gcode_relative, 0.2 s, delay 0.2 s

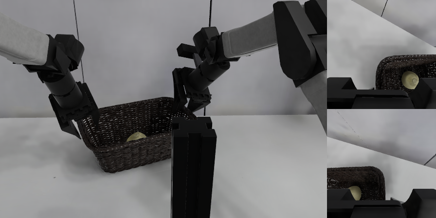R 519 -60 91, 48 49 -73, 43 -86 -29, 44. L 415 186 91, 54 -9 -84, 33 -90 30, 45. Camera -258 13 472, 90 -2 -43, -3 -100 0

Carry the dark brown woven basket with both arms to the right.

T1 G91 G1 X-0.8 Y0.0 Z-1.1 A-0.3 B-0.1 C0.2 S36.9
T2 G91 G1 X0.1 Y0.3 Z0.7 A0.0 B0.2 C0.0 S36.1
